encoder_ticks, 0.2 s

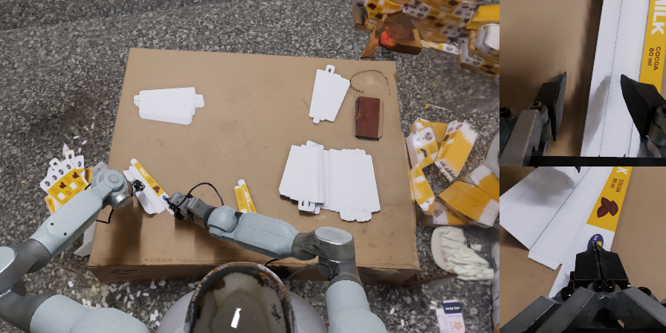R joints -17 86 -62 62 49 -9 7, 456 286 11, 39 73 -56, 88 -47 0, 0. L joints 9 -27 51 -86 -143 11 -49, 467 388 26, 22 1 -98, 66 -74 14, 46. Camera 70 0 1389, 35 0 -94, 3 -100 1
1855,3027,1342,2753,2611,1951,2125,0,2149,1744,2631,1066,416,2179,1494,46

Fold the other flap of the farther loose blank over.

1852,3025,1337,2750,2611,1945,2123,0,2149,1725,2631,1081,420,2174,1490,45
